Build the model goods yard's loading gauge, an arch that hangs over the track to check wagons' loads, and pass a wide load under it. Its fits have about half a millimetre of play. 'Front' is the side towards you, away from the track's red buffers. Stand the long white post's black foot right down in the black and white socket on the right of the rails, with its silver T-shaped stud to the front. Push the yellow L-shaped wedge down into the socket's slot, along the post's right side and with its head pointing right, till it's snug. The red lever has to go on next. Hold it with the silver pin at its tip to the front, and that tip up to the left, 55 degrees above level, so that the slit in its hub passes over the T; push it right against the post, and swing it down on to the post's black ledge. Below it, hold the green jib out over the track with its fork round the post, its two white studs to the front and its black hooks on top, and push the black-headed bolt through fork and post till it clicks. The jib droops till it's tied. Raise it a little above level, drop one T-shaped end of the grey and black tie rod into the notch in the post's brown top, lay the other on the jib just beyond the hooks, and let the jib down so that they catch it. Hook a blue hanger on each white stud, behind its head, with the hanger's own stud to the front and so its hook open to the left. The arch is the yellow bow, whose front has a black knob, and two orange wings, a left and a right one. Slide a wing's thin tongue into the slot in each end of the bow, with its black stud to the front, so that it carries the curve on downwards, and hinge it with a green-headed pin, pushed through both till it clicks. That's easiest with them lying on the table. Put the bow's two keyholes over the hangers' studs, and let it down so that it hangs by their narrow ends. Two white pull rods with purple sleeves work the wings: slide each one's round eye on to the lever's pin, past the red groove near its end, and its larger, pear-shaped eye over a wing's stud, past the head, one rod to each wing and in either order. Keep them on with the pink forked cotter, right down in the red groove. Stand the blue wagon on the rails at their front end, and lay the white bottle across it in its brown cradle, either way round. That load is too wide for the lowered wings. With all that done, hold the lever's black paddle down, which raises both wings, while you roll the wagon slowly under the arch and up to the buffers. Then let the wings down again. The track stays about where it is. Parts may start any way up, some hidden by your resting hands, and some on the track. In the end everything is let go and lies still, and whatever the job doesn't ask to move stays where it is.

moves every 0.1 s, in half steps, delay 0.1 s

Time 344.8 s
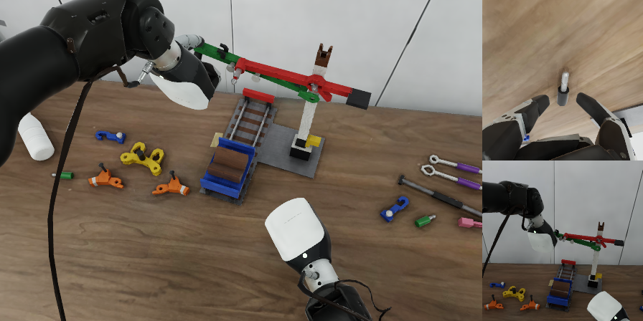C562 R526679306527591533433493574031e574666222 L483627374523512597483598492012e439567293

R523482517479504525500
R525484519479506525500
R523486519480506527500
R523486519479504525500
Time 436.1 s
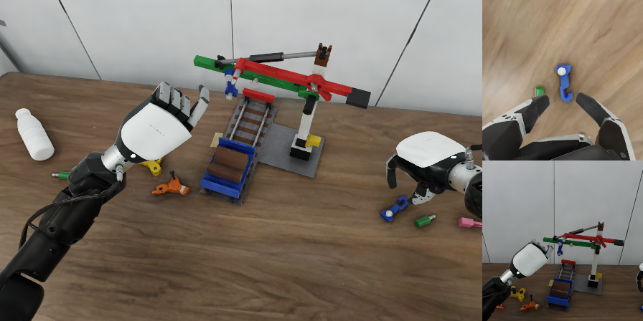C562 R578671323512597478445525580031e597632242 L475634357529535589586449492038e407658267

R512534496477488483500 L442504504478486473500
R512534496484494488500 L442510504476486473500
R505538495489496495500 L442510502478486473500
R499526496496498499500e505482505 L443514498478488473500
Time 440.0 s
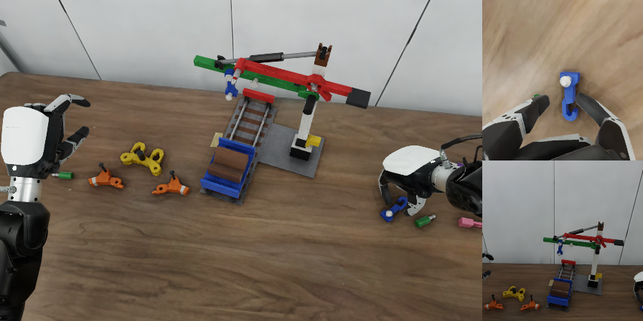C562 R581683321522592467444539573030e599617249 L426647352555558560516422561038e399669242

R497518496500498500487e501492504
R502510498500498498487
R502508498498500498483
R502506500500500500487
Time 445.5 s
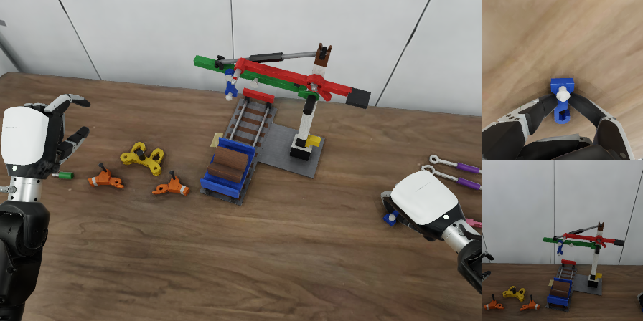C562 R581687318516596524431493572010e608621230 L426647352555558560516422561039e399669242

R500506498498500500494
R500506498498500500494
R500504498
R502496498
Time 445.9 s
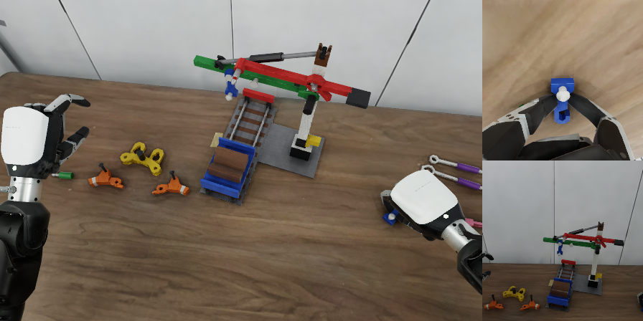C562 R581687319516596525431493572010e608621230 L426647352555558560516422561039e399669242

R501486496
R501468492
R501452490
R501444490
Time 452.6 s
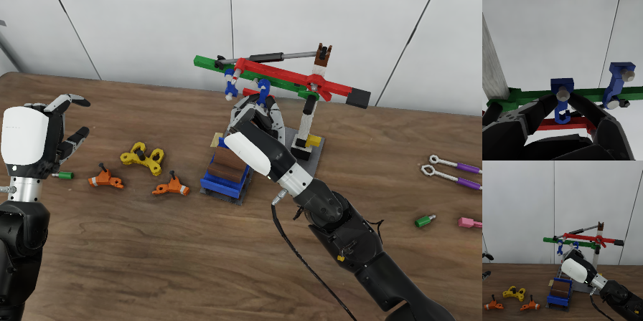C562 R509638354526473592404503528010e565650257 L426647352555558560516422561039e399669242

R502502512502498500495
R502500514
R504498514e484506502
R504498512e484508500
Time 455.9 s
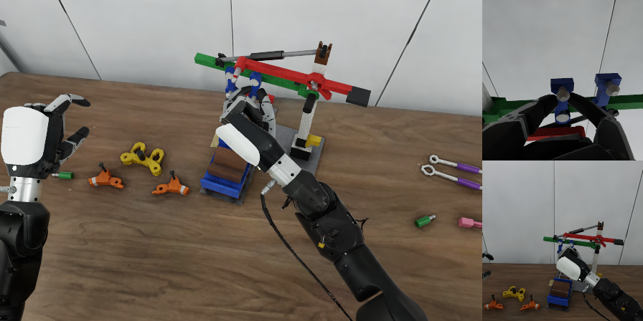C562 R505640360528471592405503530010e556651260 L426647352555558560516422561039e399669242

hold
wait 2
R500500500500498500527 L504504499503506508500
R498502498498498500527 L508508501506510513500
R498502498498500500516 L508514501509514523500
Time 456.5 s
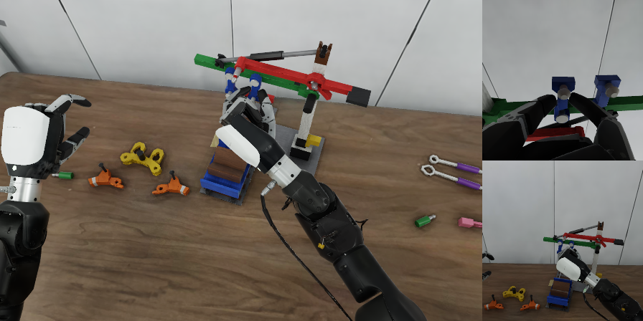C562 R505640359527471592404503529020e555652260 L427647352555559559520422559039e398669242

R500502500500500500505 L510518503510516529500
R497504496 L512520502511518531488
R497506490 L512518502513520531488
R491512479 L514516502513520531495
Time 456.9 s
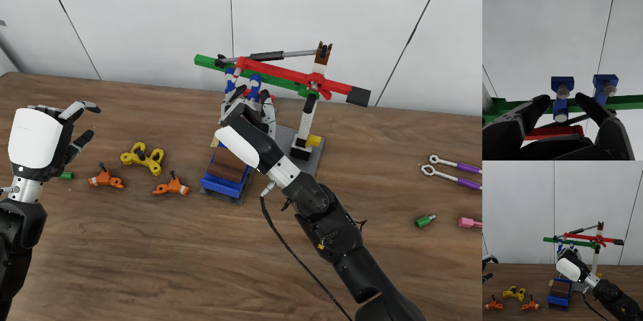C562 R505641359527471592404502529027e556652259 L429651352550564558540423550035e392665244

R489512469e518510483 L513518504511518531500e453456525
R491518465e521510481 L513516504511520531500e450450530
R491516465 L512516502513520534500
R512508468493504507500 L512516502513520534500
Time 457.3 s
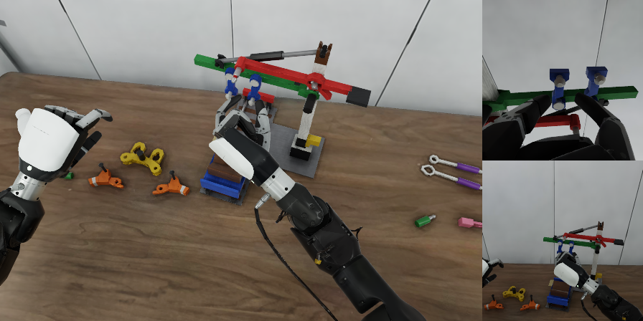C562 R502642352527471592404502529027e558655255 L433654352542570558564432535032e384657248

R528500470488508516500 L514516502513520531500e469450535
R545492463485510524500 L513514504513520531500e467444537
R556488455484512529500 L511514505513520534500
R561488447484512531500 L511512506513518533500
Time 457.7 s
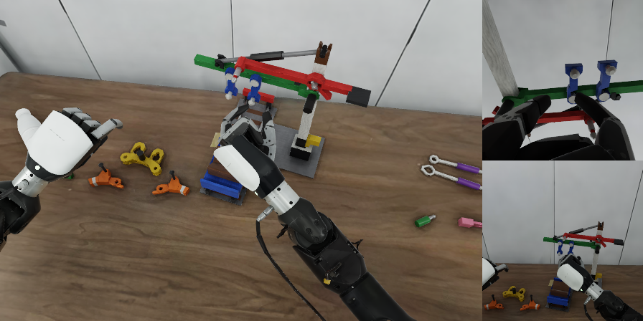C562 R507641347534482592406492533027e562658250 L436658351536572559580443521032e380650253

R561490445482512531500 L515512504513520531500
R539496462488508518500 L509506505507512517500e486458528
R539496464491508520500 L509504505507512517500e484454531
R551500458486510528500 L508510503512516529500
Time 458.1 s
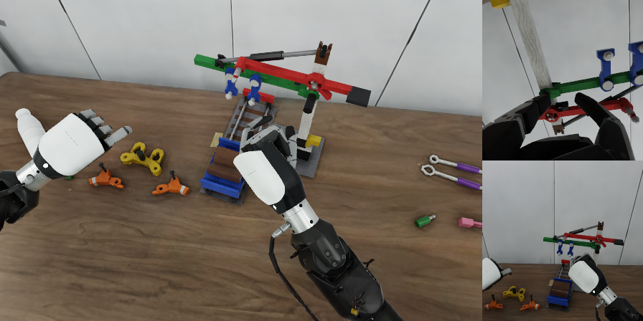C562 R516638339542497591411479541027e567662241 L439660351531574560590456508032e378644259

R563502461485512533500 L513512504513520533500
R564506468483512533500 L515510506513520531500
R564512479483510533500e495522454 L515508506514520530500
R564514485486510532500e490522457 L515508504514520530500e501452536
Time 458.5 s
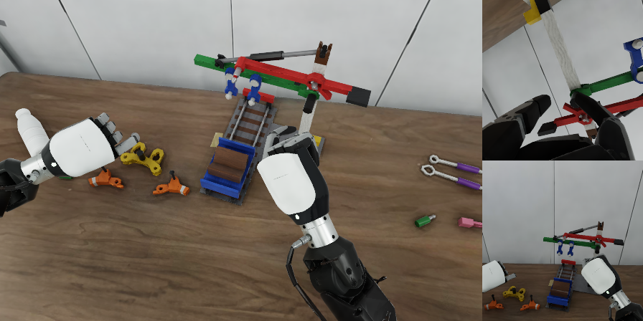C562 R529638332546520586422464550027e569665232 L442664351522574564597479491032e378637265

R562516485487510534500 L515510504513520531500e501450538
R559516485487508534500 L513510504513520533500
R558512483487508536500 L513512506512516527500
R560512483489508534500 L513520506511514521500
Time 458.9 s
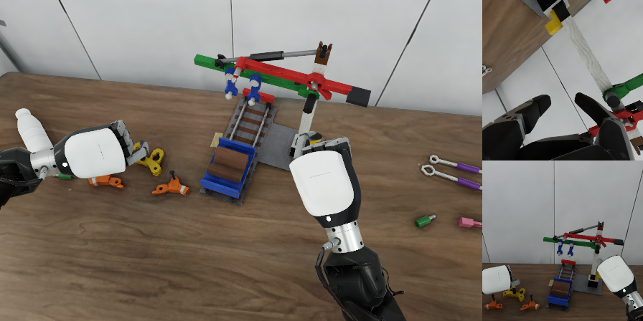C562 R538641330543538582433452557027e568668226 L445668350516573566598498479032e379631270

R560510481491506534500e493514465 L507516505508508511500
R560510479491506536500e491514465 L508504503e506486513
R555506476491506538500 L506498501e501484510
R551504472493504535500
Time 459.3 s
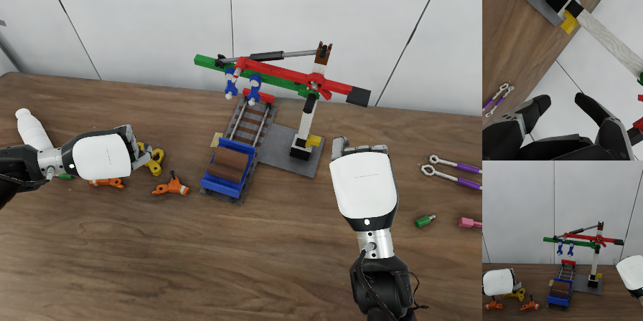C562 R550643327533554578450441563027e568669221 L446671351514572568597505474032e380629273

R550502470495504535500 L498496502
R552500470495504535500 L500494502
R553498474497502535500
R556494480499502535500e499504478
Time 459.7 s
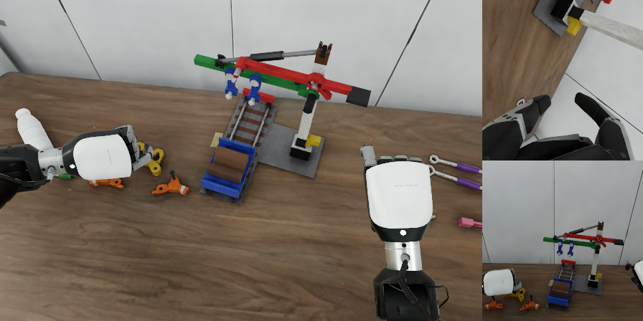C562 R557644322517564575466432565027e568670215 L446671351514572568596506474032e380628273

R556494498501502534500e495504493
R555496514503500536500 Le499488506
R548500525504500530500 Le499486506
R540496528505500521500
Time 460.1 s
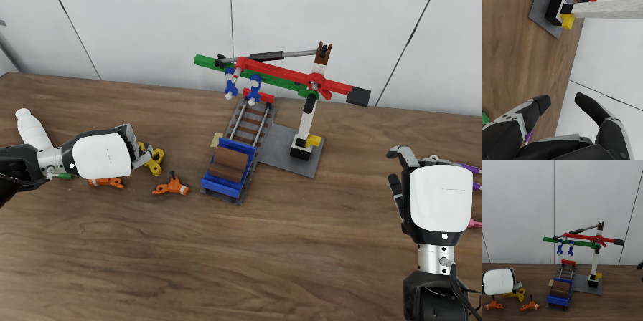C562 R569644323498565576487425565027e569670214 L446670351514571569596506474032e380627273

R530494526505498518500
R523494521504498514500
R516494514503500506500
R512494510503500506500
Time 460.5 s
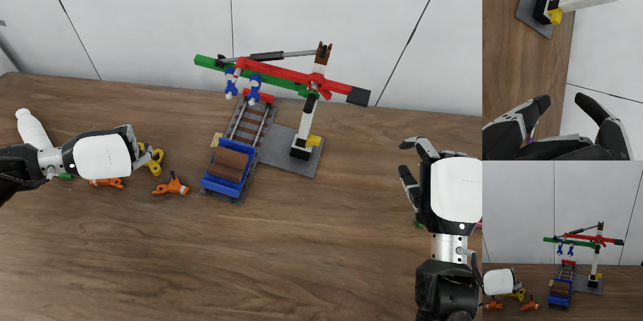C562 R573644326491563577494423563027e569669217 L446670351514572568596506474032e380627274

R510492511505498507500
R514492512505498507500
R514494512503498508500
R514494512503500508500
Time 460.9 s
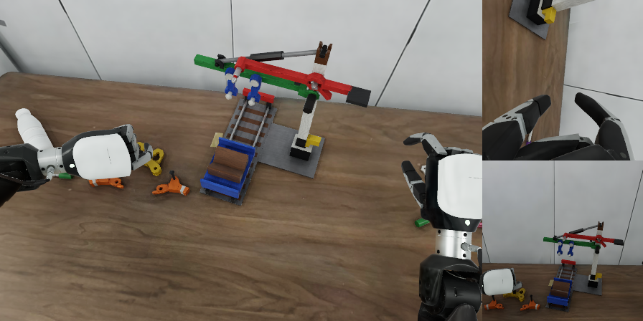C562 R575644328487561578498421562027e569669218 L446670351514571568596506474032e380626274

R511494508
R505494505
R500494502
R500494502
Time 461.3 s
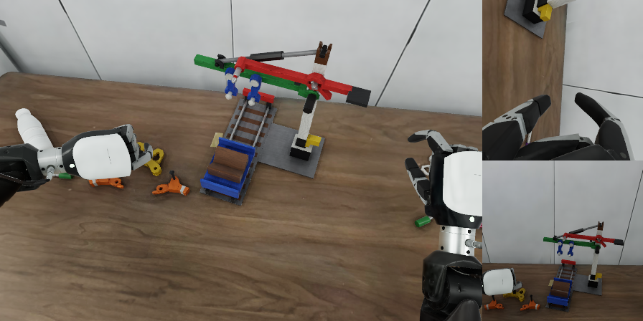C562 R577644329486560578500421561027e570669220 L446670351514571568596506474032e380626274

R500494502
R500494502
R500496500
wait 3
L498516500498502502500
L498532498499502504500
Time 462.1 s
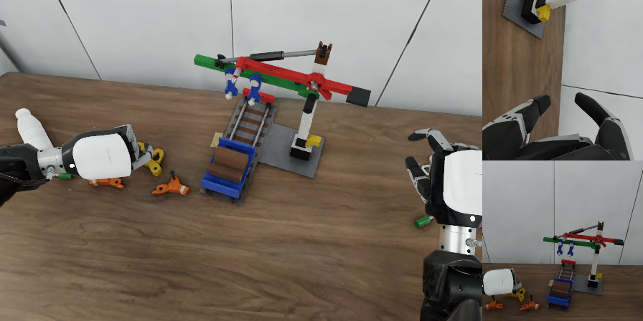C562 R577643329486560579500420561027e570669220 L446671351514572568596506474032e380627274

L498542500499502506500
L501546496
L501540496
L501536496
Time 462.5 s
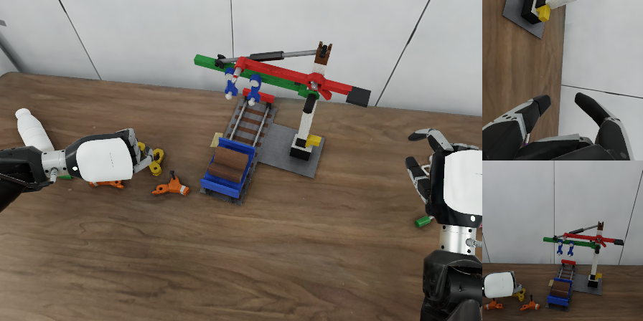C562 R577643329486560579500420561027e570669220 L445676351513572569596508473032e382628275

L504528497
L504526497
L502524498
L501524496
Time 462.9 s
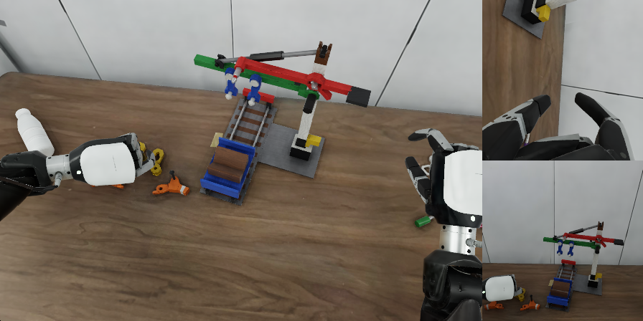C562 R577643329486560579500420561028e570669220 L445679352513572568596508473032e384631275

L501522496
L503522495
L504516497500500502485
L504510497500500502485
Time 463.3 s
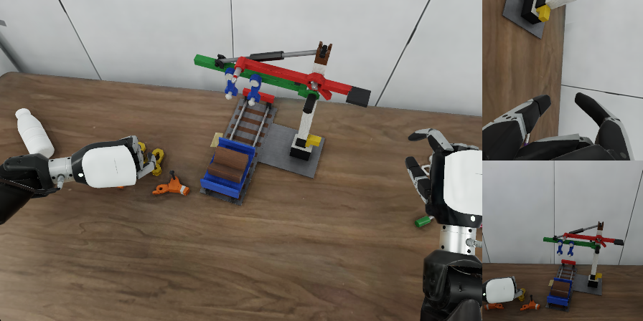C562 R577643329486560579500420561028e570669220 L445682351513572569596508473022e385632275

L504506497500502500481
L502504498500502500486
L502506498500500500490
L502504498500500502491
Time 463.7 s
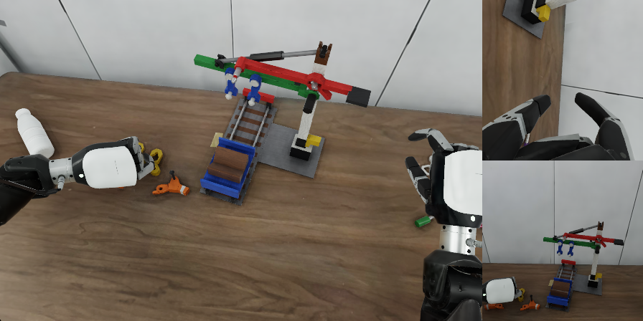C562 R577643329486560579500420561028e570669220 L445682352513571569596508473013e385633275

L502504498498500502491
L502504498
L500494500
L498484500
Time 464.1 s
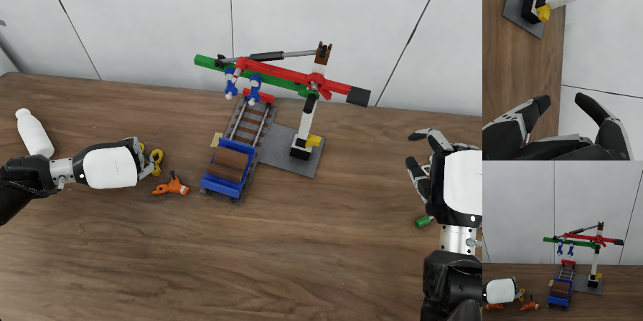C562 R577643329486560579500420561028e570669220 L446682351513571569596508473013e385632275

L499466494
L495454493
L496446488
L496446488
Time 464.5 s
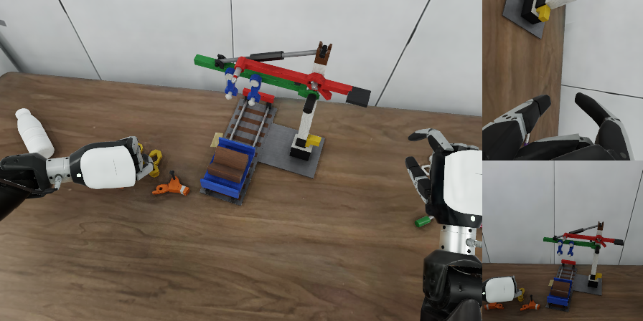C562 R577643329486560579500420561028e570669220 L446678349512572568596509473013e382630274

L497466492
L498482498
L498494500
L500496502
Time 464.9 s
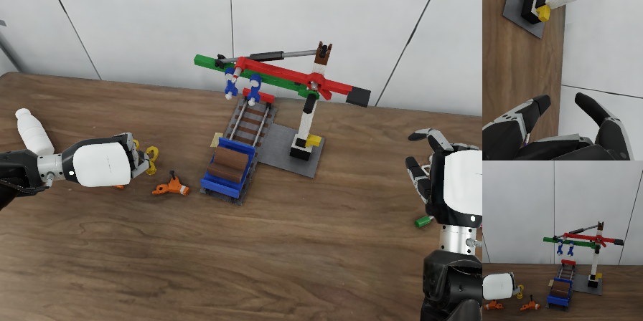C562 R577643329486560579500420561028e570669220 L445673348513572568596509472013e378626273

L498496502
L498496502
L498496502
hold
hold
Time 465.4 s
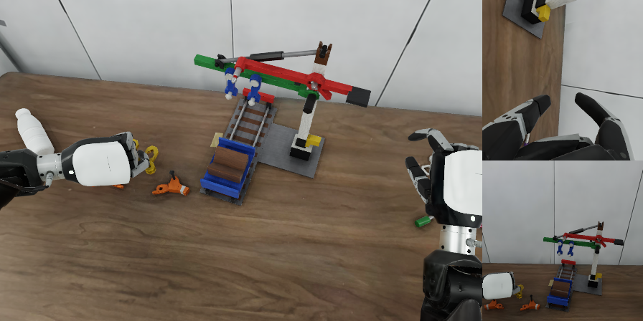C562 R577643329486560579500420561028e570669220 L445673348513572568596509473013e378626273

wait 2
L516484486
L534470473
L554452454
L564444442500502500491
L569436435
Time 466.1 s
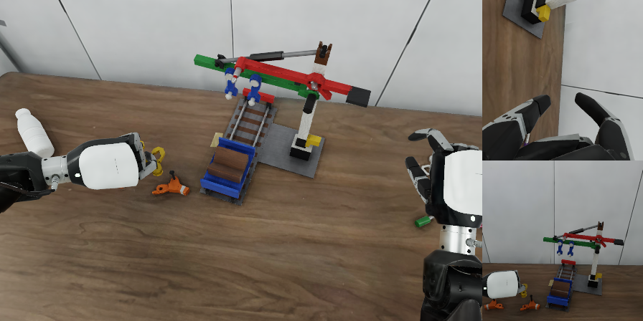C562 R577643329486560579500420561028e570669220 L452667343511573568596509475013e375623271

L571432433502502502491
L569446444
L570458453e511480519
L558472465e515484522
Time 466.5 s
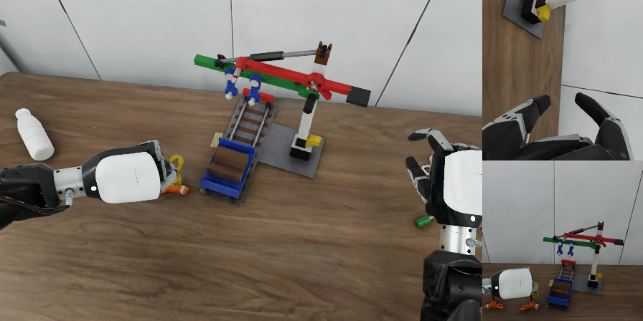C562 R577643329486560579500420561028e570669220 L464656333509573568597511476013e374620271

L565484474502502500491
L576494479
L576498479502502498491
L578500479502500498491
